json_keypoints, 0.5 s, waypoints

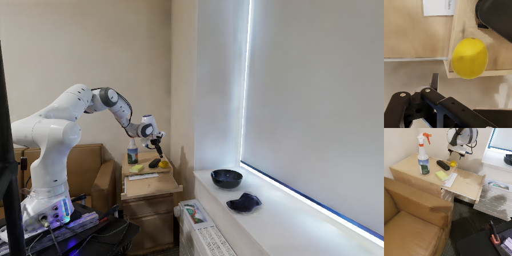R 807 62 114, 36 -6 -93, 63 75 19, 90. Camera -382 -806 542, 89 44 -14, 45 -89 2
{"arm": {"points": [763.3, 69.7, 225.9, 772.3, 20.7, 103.7, 841.2, 103.4, 124.9]}}

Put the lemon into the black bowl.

{"arm": {"points": [799.9, 67.8, 150.8, 809.5, 17.3, 29.3, 878.8, 99.9, 50.1]}}
